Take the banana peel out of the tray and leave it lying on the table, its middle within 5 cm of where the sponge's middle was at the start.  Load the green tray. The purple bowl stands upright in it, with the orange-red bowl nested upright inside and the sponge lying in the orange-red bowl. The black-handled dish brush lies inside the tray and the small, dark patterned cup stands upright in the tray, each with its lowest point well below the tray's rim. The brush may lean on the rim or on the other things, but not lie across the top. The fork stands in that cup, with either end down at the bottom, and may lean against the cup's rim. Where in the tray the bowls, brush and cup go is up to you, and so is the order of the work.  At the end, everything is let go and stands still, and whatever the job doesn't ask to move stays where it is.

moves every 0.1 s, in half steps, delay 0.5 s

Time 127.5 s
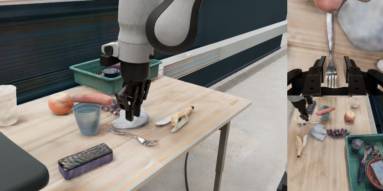C523 R493585412495600504556500583025e571440386

R493504498
hold
hold
R503496500
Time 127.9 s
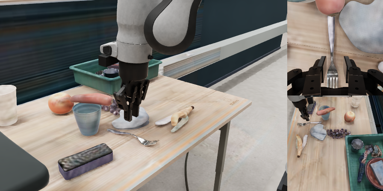C523 R492586412494600504556500583025e571441386

R503496500
R503496500
R503496500
R503496500
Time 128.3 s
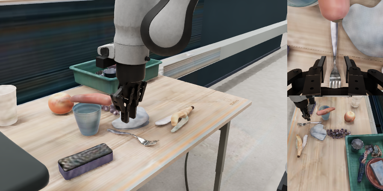C523 R490587412494600503556501583025e570442388

R503496500
R503496500
R501516501
R500534500
R499546501
R496554499
R492548497
R487544498
R487538501
R486534503
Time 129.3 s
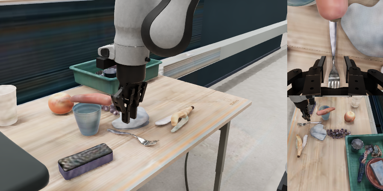C523 R491588412495600503556500583025e569442388

R487532501
R487530501
R489528500
R489528500
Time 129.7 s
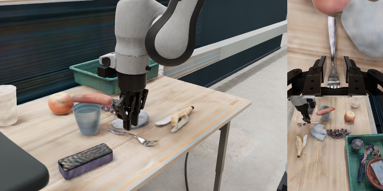C523 R491593412496600503556500583025e566445391

R489524500
R490520501
R490516501
R490512501
